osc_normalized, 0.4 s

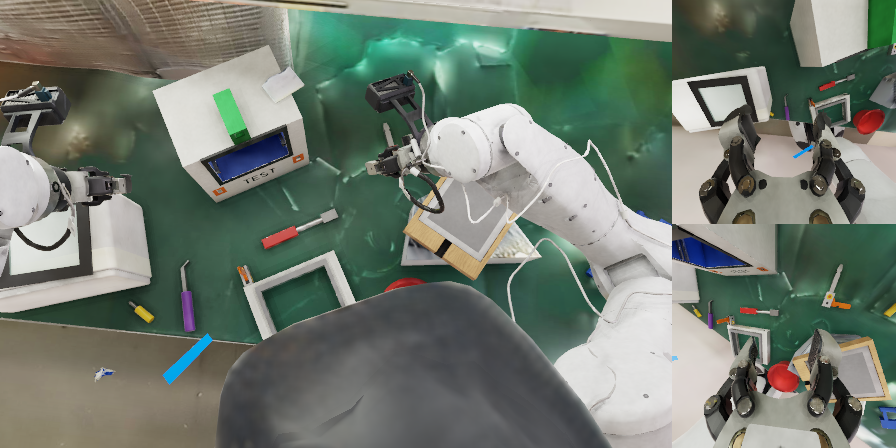R 410 -186 236, 35 31 -88, 13 -95 -28, 73. L 481 241 356, 27 -13 -95, -27 -96 5, 78. Camera 179 -8 1038, 19 -7 -98, -34 -94 0

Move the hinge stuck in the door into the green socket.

[-0.133, 0.034, 0.016, 0.120, 0.416, -0.095, 0.17, -0.109, -0.061, 0.022, 0.103, 0.438, -0.086, 0.21]
